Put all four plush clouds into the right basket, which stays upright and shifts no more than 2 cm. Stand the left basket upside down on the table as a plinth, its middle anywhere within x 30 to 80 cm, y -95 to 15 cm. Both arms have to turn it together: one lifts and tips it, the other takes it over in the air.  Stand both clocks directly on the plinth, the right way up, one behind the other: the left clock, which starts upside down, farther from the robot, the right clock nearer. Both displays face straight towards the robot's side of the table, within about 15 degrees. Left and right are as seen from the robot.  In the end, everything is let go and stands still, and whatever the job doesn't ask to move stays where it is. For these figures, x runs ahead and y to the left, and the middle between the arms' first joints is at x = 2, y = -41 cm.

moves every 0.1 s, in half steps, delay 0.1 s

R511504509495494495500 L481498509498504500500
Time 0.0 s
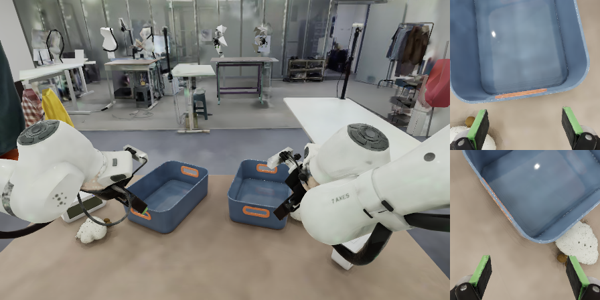C526 R545615391481584551578482560083e593506267 L435616395519585549585511448083e387506271

R520508517492486487500 L460498515498508500500
R537510535485476480500 L427496528496514501500
R544514543479468477500 L414494534494518501500
R553516547475464475500 L399490542492520499500
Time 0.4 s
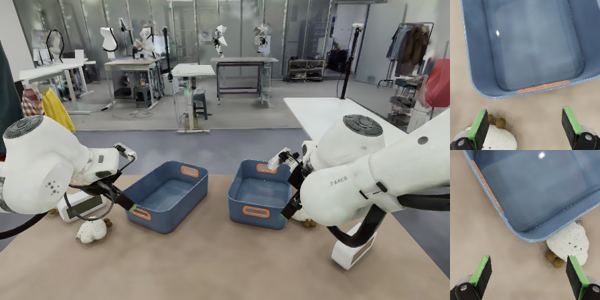C526 R549617394484588544570479568083e593506270 L427616398521586547582511443083e384506272

R551514550475462477500 L393490544492522499500
R551518548475462479500 L391494545494524497500
R551516550473460481500 L391494547494524499500
R551516548474462483500 L395492548494524497500
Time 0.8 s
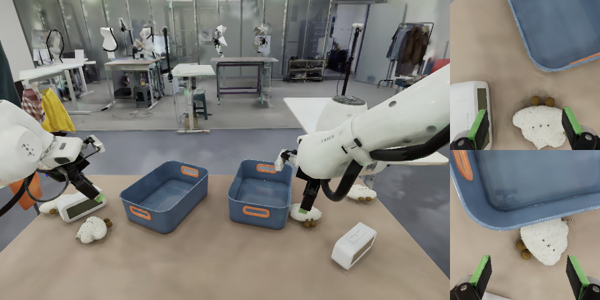C526 R563621404492598520540485591083e590508286 L400614408529588538570507429083e377507278

R546512546474464485500 L393492548494522497500
R537510533479472491500 L393494548496522497500
R526506527483480494500 L393498548496524499500
R512500513494490497500 L401502545497522496500
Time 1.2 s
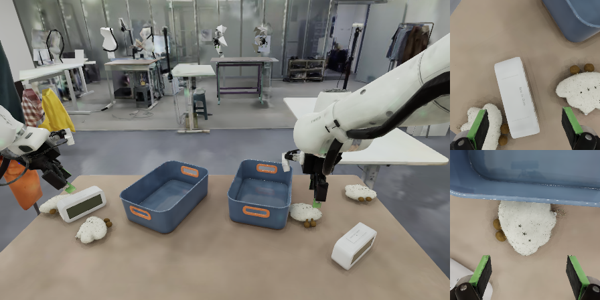C526 R572624412499600502516499599083e586512300 L376613417535589529558504418083e382509292

R503498504 L407510545497520496500
L422526535497518496500
L434536531497514494500
L462546521499508496500
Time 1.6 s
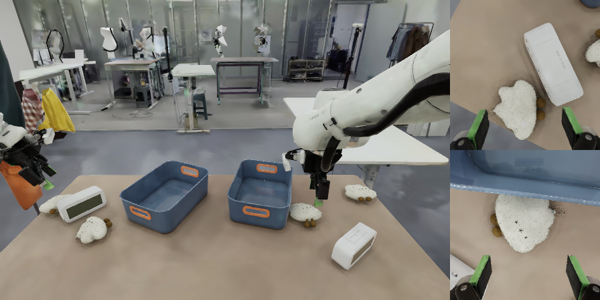C526 R573624413500600500513500599083e586513303 L357617425540589522546501411083e392517313

L483546512
L503524504
L502506502
hold
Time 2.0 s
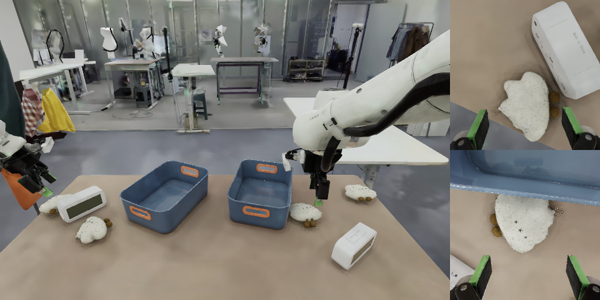C526 R573624413500600500513500599083e586513303 L354624427542589520544500410083e391522321

hold
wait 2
R498520498500494500500 L498510498495504511500
R495542495500490500500 L496520499491506521500
R496558497500492500500 L498532502488506528500
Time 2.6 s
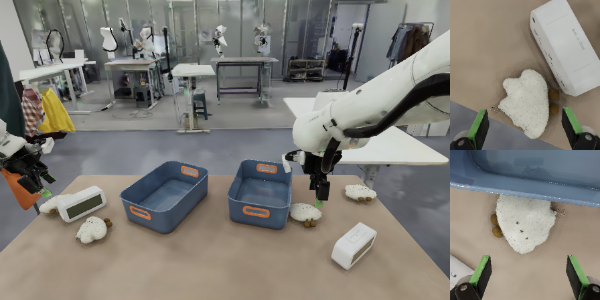C526 R573627413500600500510500599083e585513303 L353625427538591518542501409083e392523322

R496556501 L497536504487506526500
R498548502 L492542501492502517500
R498544502 L492542501497500508500
R498526502500500502460 L496544501
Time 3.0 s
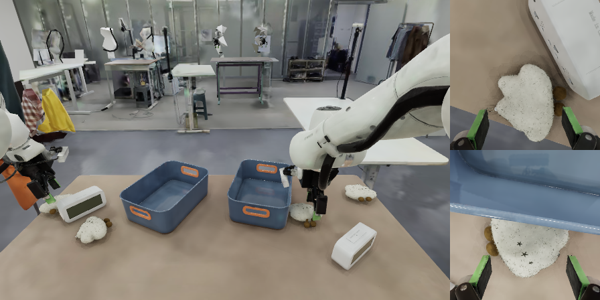C526 R572638412501600500508500600083e584515307 L353633427524596510538500408083e397526325

R498506502500500502460 L501542504
R500494502498498502460 L499524504500500500460
R500498500498498502460 L498506502500500500460
R500502500498500500460 L498496502500500500460
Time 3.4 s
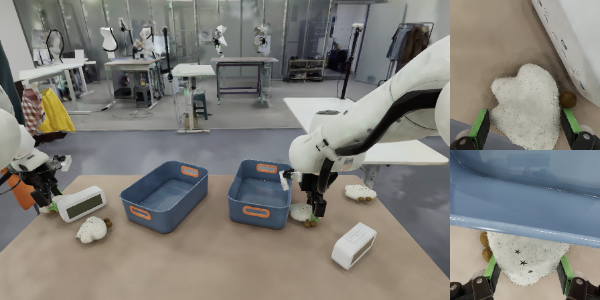C526 R572639412500600500508500600061e584515308 L353640427523597510538500408076e398528327

R498502502500500500460 L500498500500500500460
R498502502500500500460 L500500500500500500460
R500502502500500500460 L500500500500500500460
L500500500500500500460
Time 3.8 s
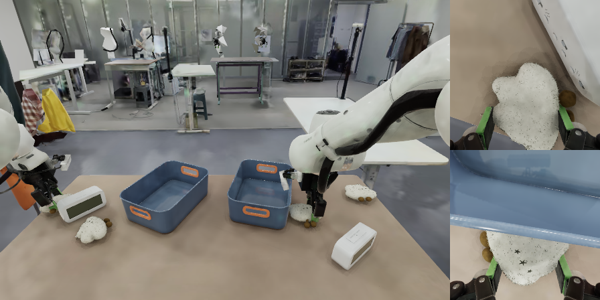C526 R572639412500600500508500600059e584515308 L353639427524597510538500408070e397528327

hold
R502478500
R504454499
R510412497
R514390496
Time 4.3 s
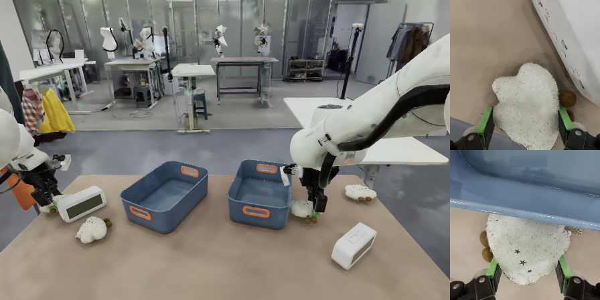C526 R572633412500600500508500600059e585514305 L353639427524597510538500408070e397528327

R506392501498506500490
R497406508498510500490
R481432523500516500490
R472446530502522500490
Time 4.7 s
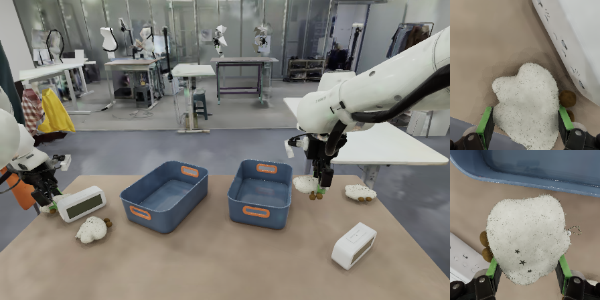C526 R573611414500600501514499599059e587511299 L353639427524597510538500408070e397528327

R455472540502530502490 L500476500
R448490549502536502490 L500450500
R433516561503542504490 L512416498
R422528569503548504490 L522402497
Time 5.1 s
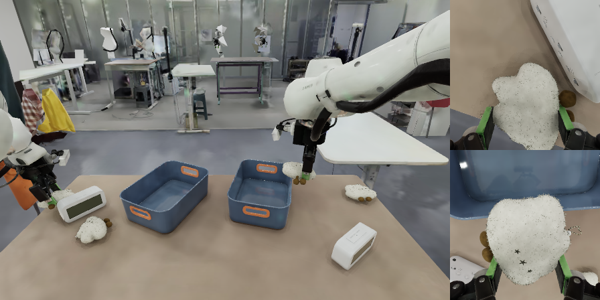C526 R563606422499600503538497592059e584514304 L353632427524597511538501408070e397525324

R416542578503552506490 L546414496498496500490
R412548580503554506490 L558428494
R416552578503552506490 L580454493500494500490
R417552576503550506490 L590464494500492500490
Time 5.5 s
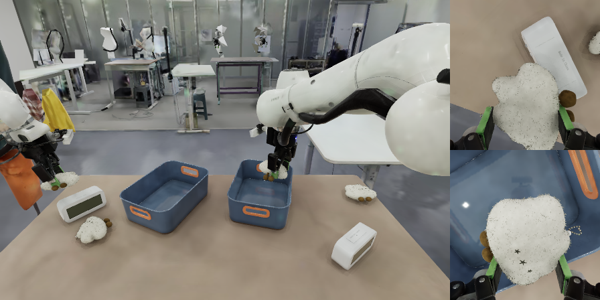C526 R546616438497600507571497570059e575524319 L364615427524596511540500408070e396518314

R439564559503538504490 L606482492502492500490
R459576542503526504490 L616492493502492500490
R482570518502512502490 L626500493502492500490
R495554507 L626502493502492500490
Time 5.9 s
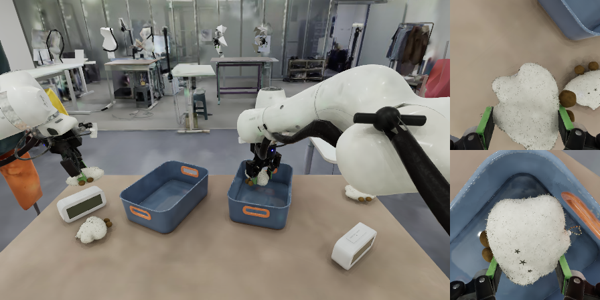C526 R534631448497599509587498550059e568536329 L388611426525596513545501411070e396513304

R500522500500500500523 L626502495502492500490
R500504500500500502523 L626502493502490498490
R498496500498500502523 L626500495502490498490
R500498500498500500517 L626500495502492500490
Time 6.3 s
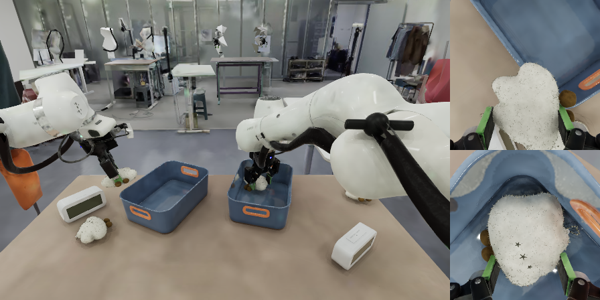C526 R534636448497599510587498549069e567538331 L416611424525595516550501414070e398512300

R500500500498498500509 L626500495502492500490
L627502497502490500490
R506476499 L627502499502490498490
R510452499 L627502499502490498490
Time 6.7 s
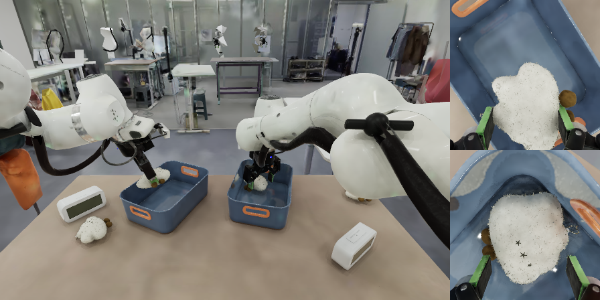C526 R534635448497599510587498550083e567538330 L444611423526595519555501417070e404512299

R531424494500494500500 L629500499502490498490
R547416490498488498500 L629502499500492500490
R569436489498482498500 L629502501500492500490
R580454491498476498500 L627502501502490498490
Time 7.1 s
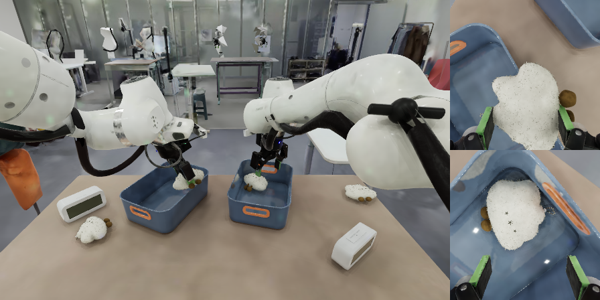C526 R539622448497599510585498553083e570533327 L469611421526594521559501420070e413515301

R596482491497468496500 L627500499502490498490
R603492488496464497500 L631500499502492498490
R616508489496460497500 L631502501500492498490
R624516490496456497500 L629502501500492498490
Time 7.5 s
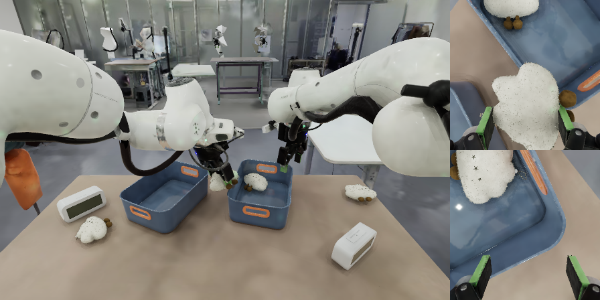C526 R563616446498600506567496574083e579527324 L501611420527593524565501424070e427523303

R626522489498456498500 L621506500502492498490
R622520490498454498500 L615512501502492500490
R623518488496454499500 L599532501500494500490
R626518489496454499500 L587542503500494500490
